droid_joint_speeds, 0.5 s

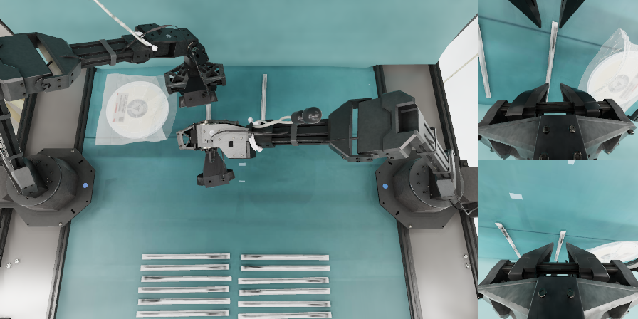R joints -7 42 -20 -24 63 -98, 143 67 44, 37 7 -93, -19 98 0, 26. L joints 37 29 1 -6 64 120, 259 98 42, -11 -1 -99, -19 98 1, 25. Camera -156 -16 796, 29 1 -96, 1 -100 -1

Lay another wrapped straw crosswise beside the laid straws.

[-0.05, 0.12, -0.22, 0.00, 0.15, 0.09, 0.57, 0.04, 0.11, -0.20, 0.02, 0.09, 0.20, 0.58]
